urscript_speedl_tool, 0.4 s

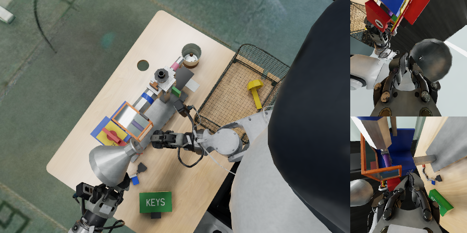R -72 921 116, -94 33 12, 33 94 -4, 0. L -144 771 5, 47 5 88, -55 -76 34, 3. Camera 1107, 0 98 20, 100 0 0

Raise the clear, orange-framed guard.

speedl(in_tool([0.000, 0.000, 0.000, 0.00, 0.00, 0.00]), a=5) # right
rq_move(255) # right
speedl(in_tool([-0.001, -0.013, -0.029, -0.10, 0.03, -0.19]), a=5) # left
rq_move(255) # left
